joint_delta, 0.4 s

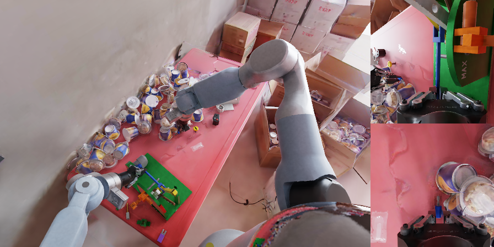R joints -118 -41 50 87 55 -25 -28, 520 -428 24, 21 -8 -98, 91 -35 22, 13. L joints -25 -67 70 -79 20 -34 25, 498 -151 86, -1 -70 -71, 10 71 -70, 8. Camera 149 61 906, 34 -50 -80, -82 -57 0

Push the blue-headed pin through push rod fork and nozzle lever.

R524490468516522508514487 L500500500500500500500492
